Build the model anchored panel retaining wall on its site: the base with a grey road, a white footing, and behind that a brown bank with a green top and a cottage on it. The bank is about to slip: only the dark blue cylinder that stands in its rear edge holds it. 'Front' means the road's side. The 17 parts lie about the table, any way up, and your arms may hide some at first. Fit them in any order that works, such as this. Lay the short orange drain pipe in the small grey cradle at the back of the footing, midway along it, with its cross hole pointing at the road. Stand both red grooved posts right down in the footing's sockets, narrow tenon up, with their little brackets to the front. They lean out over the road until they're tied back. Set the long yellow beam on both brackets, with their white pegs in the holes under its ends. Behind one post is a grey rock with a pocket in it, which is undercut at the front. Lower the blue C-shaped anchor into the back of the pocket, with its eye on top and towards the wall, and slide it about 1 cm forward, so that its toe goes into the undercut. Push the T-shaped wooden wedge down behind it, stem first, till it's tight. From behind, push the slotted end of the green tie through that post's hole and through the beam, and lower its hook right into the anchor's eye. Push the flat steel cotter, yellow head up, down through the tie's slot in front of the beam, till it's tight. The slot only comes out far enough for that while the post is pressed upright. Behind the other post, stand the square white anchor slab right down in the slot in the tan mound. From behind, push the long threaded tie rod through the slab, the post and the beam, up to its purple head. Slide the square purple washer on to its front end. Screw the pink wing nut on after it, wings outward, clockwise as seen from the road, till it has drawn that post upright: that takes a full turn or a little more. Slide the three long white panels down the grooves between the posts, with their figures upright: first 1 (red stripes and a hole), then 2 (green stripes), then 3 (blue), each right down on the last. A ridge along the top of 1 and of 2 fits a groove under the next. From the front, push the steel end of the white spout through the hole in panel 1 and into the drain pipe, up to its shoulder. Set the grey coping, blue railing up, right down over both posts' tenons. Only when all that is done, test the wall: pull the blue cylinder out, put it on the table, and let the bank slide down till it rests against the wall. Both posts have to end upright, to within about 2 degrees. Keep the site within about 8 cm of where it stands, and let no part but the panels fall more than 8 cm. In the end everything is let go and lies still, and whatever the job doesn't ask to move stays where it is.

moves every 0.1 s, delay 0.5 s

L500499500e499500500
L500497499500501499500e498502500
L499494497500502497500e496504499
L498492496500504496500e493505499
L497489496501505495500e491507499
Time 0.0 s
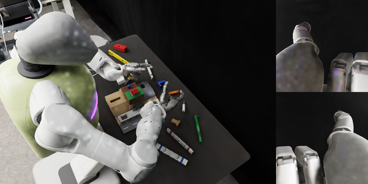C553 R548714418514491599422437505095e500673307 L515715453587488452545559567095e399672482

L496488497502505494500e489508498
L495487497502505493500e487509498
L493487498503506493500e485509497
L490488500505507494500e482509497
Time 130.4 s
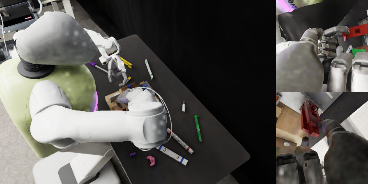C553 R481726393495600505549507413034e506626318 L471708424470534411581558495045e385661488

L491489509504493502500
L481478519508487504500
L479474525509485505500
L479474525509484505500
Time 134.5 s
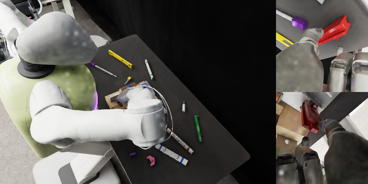C553 R482724393496600505548507413034e506623318 L390741511531595492465519592045e338624471

L501506499500500500496
L501512498
L501514498
L501514498
L502514498
L501510498
L501507499500500500492
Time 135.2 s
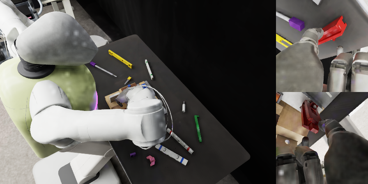C553 R482724393496600505548507413034e506623318 L389742511531595492465519592044e338625472

L500507499500500500492
L501507499500500500493
L501507499
L500504499
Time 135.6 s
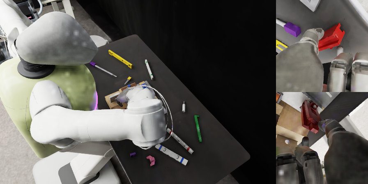C553 R482724393496600505548507413034e506623318 L390748510531595492465519592044e340629475

hold
L500500500500500500470
L500500501500500500470
L500500501500500500480
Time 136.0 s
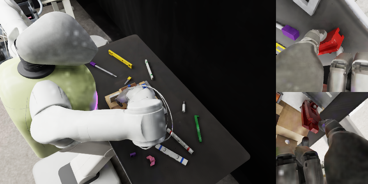C553 R482724393496600505548507413034e506623318 L390751509531595493465519592032e341631476

L500500500500500500480
L500500500500500500480
L500499500
L500497500
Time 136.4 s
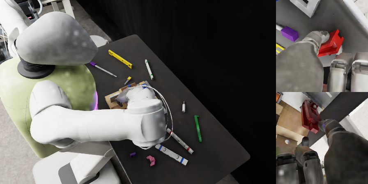C553 R482724393496600505548507413034e506623318 L390751509531595492465519592023e342631476

L500493500
L500490500
L499479500e498481494
L499469500e496472489
L498481500
L499495501
hold
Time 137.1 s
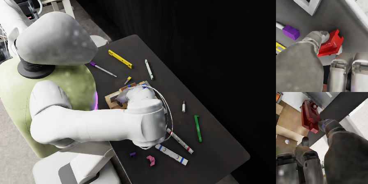C553 R482724393496600505548507413034e506623318 L390749509531595493465519592023e341629475

hold
L504500499500501500490e500501501
L515499497500506498490e501503502
L531498492500513495490e503507504
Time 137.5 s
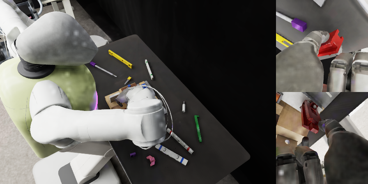C553 R482724393496600505548507413034e506623318 L390741509531595493465518592023e340623473

L546497487501519493490e504510507
L557495481502524491490e506514509
L565491473502528489490e507516510
L569487465503532487490e509518510
L571483457504535486490e510521511
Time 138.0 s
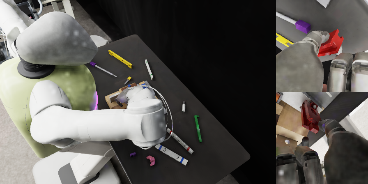C553 R482724393496600505548507413034e506623318 L395741508532594491472519594023e340624473

L568480450504536486490e512523511
L564477445506538486490e513524510
L557475442508539486490e515525510
L549473441509538485490e516525509
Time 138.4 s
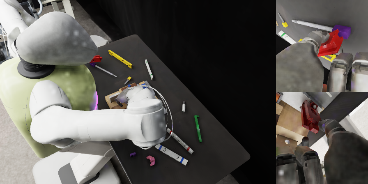C553 R482724393496600505548507413035e506623318 L420737499540589479512517598023e343630477

L540474442510536486490e516525508
L533475446512535486490e517525507
L526477451513533487490e517524505
L520482457514529489490e517524504
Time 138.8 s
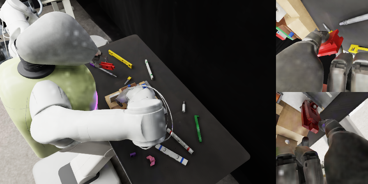C553 R482724393496600505548507413035e506623318 L448728476541583463565502576023e348639481

L517484464515526489490e517522503
L514486471514523490490e516520502
L512488478514519491490e515518501
L511490484513515493490e513516500
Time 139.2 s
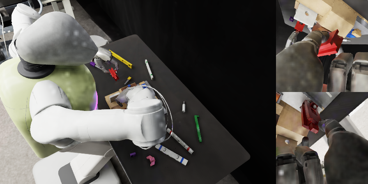C553 R482724393496600505548507413035e506623318 L465717452536582456592475530023e355649484

L509492488511512494490e512513500
L507494492509509495490e509510499
L506495495507506496490e507508499
L503497497504503498490e504505500
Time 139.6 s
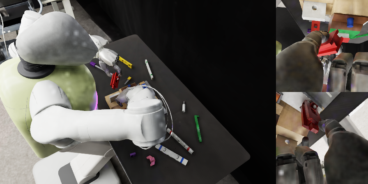C553 R482724393496600505548507413035e506623318 L471711438534586462591459488023e362658485

L501499498e502502500
hold
hold
hold
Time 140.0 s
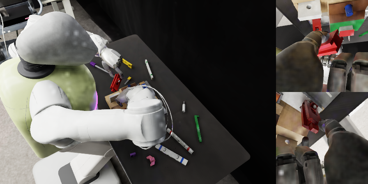C553 R482724393496600505548507413035e506623318 L475708434535589470583456467023e366663485

hold
R500485500500500500507
R500470500500500500507
R501465500
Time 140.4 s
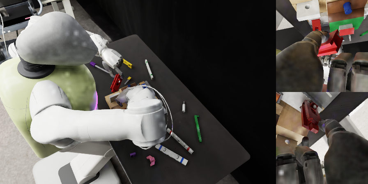C553 R482724393496600505548507413035e505622318 L475707433536589471582456465023e367664485

R501465500
R501480500e493484496
R500495500e497492502
hold
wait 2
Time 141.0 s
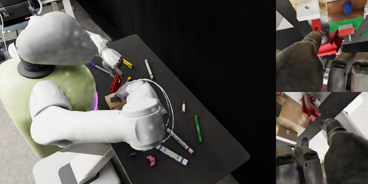C553 R481712393495600505548507413040e503617314 L475707433536589472582456464023e367664485

hold
R499501498500503503500e501503496
R496503493500511510500e502511485
R491506488500521519500e502521472
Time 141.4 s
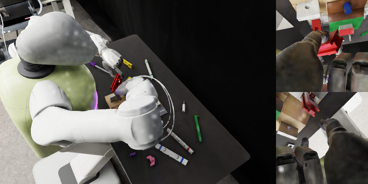C553 R482709393496600505548507413040e502614312 L475707433536589472582456464023e367664485

R489507484501529528500e499529460
R489508482500536534500e494535452
R491508481499540537500e486537448
R493509479498542538500e478536446
R496509478498541537500e471533449
R499510478497538534500e467527455
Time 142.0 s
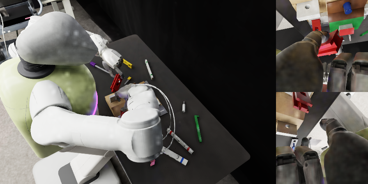C553 R479710390476597509525515404040e501620304 L475707433536589472582456464023e367664485

R501510479497533530500e467521464
R501508482498526523500e472514473
R500505489499515513500e483507485
R500502496500505505500e494503495
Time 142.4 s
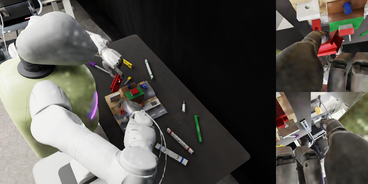C553 R476714382440573534459509409040e495635283 L475707433536589472582456464023e367664485

hold
hold
hold
hold
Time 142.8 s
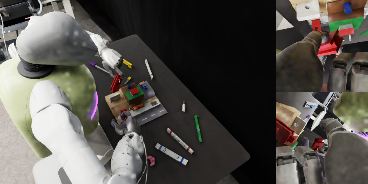C553 R476718374436549559426483435040e483643269 L475707433536589472582456464023e367664485

R501500500499502501500e499500499
R503500501499506505500e497501498
R505499501499510510500e495503496
R506501499498514515500e493503494
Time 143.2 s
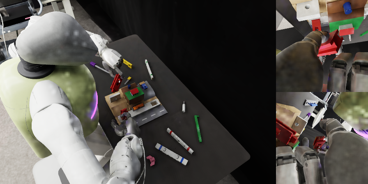C553 R476718373437548561425481437040e482644268 L475707433536589472582456464023e367664485

R507502498497518519500e491503493
R508504496496520521500e489503492
R509506494495521523500e488503492
R508508491495522526500e488502492
R505509489496521526500e487501492
